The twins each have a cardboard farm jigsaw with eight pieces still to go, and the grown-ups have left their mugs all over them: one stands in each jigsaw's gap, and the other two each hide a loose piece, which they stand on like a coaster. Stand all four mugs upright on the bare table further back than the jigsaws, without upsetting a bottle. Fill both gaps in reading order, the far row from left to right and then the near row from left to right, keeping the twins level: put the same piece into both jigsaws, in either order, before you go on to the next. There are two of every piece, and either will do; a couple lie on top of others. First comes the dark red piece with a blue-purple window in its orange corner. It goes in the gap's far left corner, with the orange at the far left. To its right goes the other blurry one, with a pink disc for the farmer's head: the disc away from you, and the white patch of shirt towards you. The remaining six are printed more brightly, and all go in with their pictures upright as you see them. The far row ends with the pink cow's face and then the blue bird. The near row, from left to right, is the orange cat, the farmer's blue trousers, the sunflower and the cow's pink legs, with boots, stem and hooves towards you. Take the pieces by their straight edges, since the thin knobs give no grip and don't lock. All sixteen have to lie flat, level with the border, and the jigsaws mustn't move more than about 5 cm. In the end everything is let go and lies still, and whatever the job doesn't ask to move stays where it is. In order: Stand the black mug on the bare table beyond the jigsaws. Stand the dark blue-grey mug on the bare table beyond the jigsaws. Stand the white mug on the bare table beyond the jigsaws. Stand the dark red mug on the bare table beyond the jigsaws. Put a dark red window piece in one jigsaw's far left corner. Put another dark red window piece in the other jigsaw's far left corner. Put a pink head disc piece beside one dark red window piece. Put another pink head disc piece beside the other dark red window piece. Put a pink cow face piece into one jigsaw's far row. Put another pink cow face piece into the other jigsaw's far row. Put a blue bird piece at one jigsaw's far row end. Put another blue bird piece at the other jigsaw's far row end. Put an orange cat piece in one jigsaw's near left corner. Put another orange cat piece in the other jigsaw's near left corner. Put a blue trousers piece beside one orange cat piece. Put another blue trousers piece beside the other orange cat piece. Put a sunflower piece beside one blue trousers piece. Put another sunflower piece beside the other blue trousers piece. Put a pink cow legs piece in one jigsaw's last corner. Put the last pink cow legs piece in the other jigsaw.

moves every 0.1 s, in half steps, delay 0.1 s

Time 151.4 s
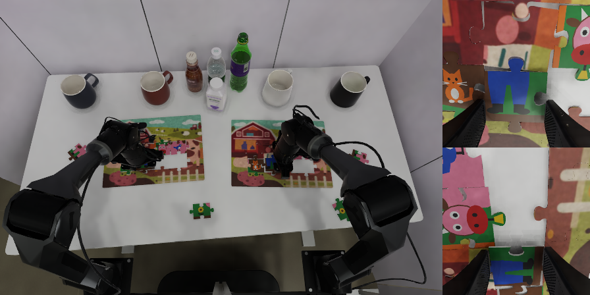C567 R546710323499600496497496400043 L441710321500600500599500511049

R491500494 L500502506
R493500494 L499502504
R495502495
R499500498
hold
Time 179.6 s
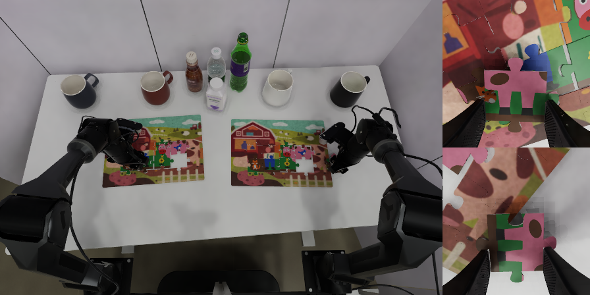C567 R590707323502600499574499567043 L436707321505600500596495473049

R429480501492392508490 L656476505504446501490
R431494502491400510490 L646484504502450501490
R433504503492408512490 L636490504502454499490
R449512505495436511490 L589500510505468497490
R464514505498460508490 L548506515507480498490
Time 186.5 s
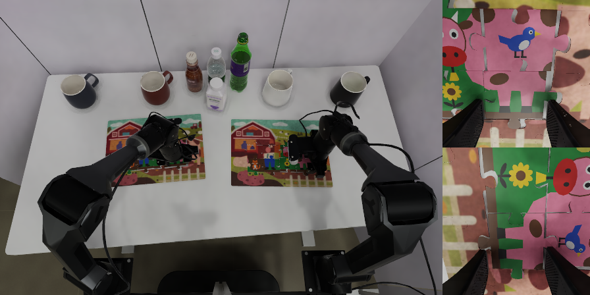C567 R569710324499600492503508600055 L466711325503600502599496511060

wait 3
R500490500500502500500 L500494500
R498480499502506501500 L500488500
R487462494512536501510 L494472498506500502505
R475446491522564504510 L489456495510500503505
R465444484526588509516 L473440486519500505514
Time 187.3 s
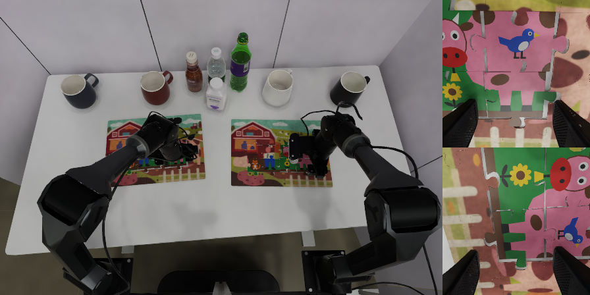C567 R568706323499600496513504599063 L466709325504600504599496511064

R461446485531598515511 L459434476527498507512
R459450489532604519516 L453434468533498509517
R459450491531604523511 L453436473535498509512
R458448493531602529515 L458438478535498508515
R460448493530600533510 L462440481533498507510
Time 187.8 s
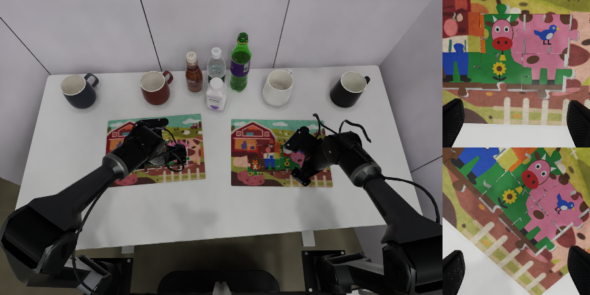C567 R561695318494598517572492569088 L458695321498598522599499511089

R470456496525580530509 L471454484528500505508
R479466501520560524505 L480468488520500503500
R488480505513532514500 L491484494512500501500
R494490509509514506500 L497494497506500500500
R497494510506504502500
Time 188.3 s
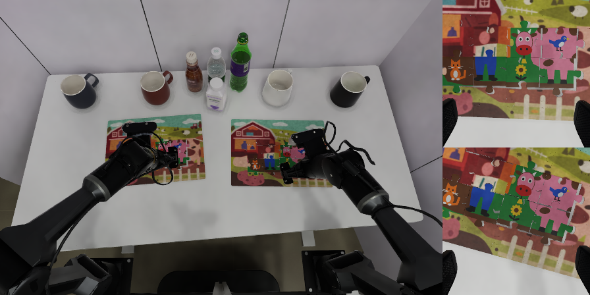C567 R556688315490594533596500527099 L452688318495593536599501511099

R499496510
R499496510
R499496510
R500496508
R501498504
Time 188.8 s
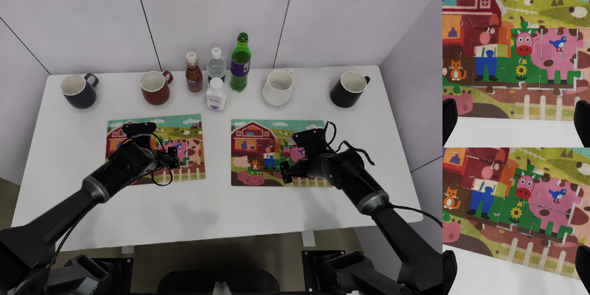C567 R556688316491593534596500527099 L452688318495593536599501511099

hold
hold
hold
hold
hold
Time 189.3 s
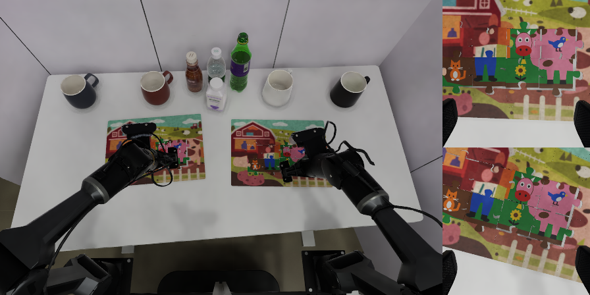C567 R556688317491593535596500527099 L452688318495593537599501511099

hold
hold
hold
hold
hold
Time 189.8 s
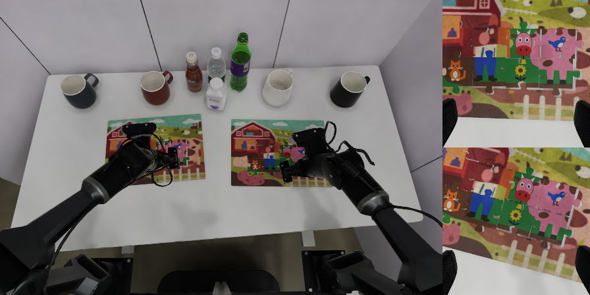C567 R556688317491593535596500527099 L452688318495593537599501511099

hold
hold
hold
hold
